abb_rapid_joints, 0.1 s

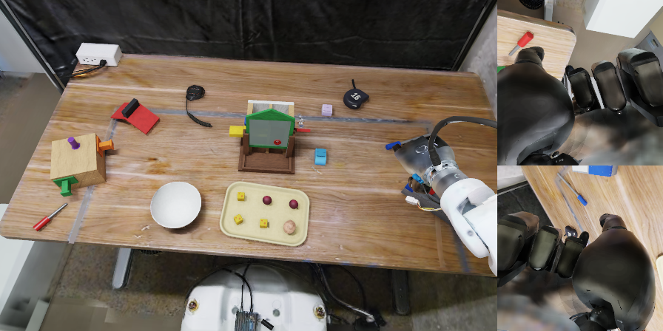R joints -100 -64 35 -148 -57 -8 45, 437 -324 238, 28 -22 -93, -96 -14 -26, 28, tips 4 -138 243, 4 -175 243, 13 -139 144, 30 -147 139, 45 -146 122. L joints 112 29 -60 -118 26 7 -37, 274 660 147, 22 -15 -96, 53 85 -1, 38, tips -41 136 239, -42 183 240, -17 145 149, 0 151 138, 18 158 128. Camera 38 19 900, 52 2 -86, 4 -100 0
T_ROB_R: MoveAbsJ [-99.8,-64.3,35.3,-148.4,-56.9,-7.9,44.7], vmax, fine, tool0;
T_ROB_R: g_MoveTo 28.2;
T_ROB_R: Set_thumb [4.2,-138.4,242.8];
T_ROB_R: Set_index [4.3,-174.8,242.7];
T_ROB_R: Set_middle [12.8,-139.4,143.8];
T_ROB_R: Set_ring [29.6,-146.9,139.5];
T_ROB_R: Set_little [45.3,-146.0,122.3];
T_ROB_L: MoveAbsJ [111.8,29.1,-59.6,-117.7,26.2,7.1,-36.6], vmax, fine, tool0;
T_ROB_L: g_MoveTo 37.6;
T_ROB_L: Set_thumb [-41.2,135.6,239.4];
T_ROB_L: Set_index [-42.5,183.5,239.9];
T_ROB_L: Set_middle [-16.8,145.1,148.8];
T_ROB_L: Set_ring [-0.3,151.4,137.6];
T_ROB_L: Set_little [18.1,158.0,127.7];

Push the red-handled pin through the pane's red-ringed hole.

T_ROB_R: g_MoveTo 30.0;
T_ROB_R: Set_thumb [4.2,-138.6,242.7];
T_ROB_R: Set_index [4.6,-174.0,242.4];
T_ROB_L: MoveAbsJ [109.1,30.6,-54.3,-117.7,28.4,10.2,-34.7], vmax, fine, tool0;
T_ROB_L: g_MoveTo 36.7;
T_ROB_L: Set_thumb [-41.3,135.6,239.4];
T_ROB_L: Set_index [-42.5,183.6,239.9];
